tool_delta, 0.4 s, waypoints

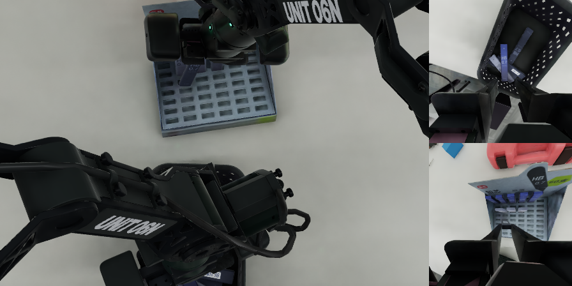R -10 699 440, -30 90 30, 95 26 16, 17. L -27 738 150, -3 100 2, 91 2 41, 29. Camera 838, 1 92 40, 100 -1 0

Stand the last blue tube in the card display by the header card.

R499500505500500500483 L498498505502496495501
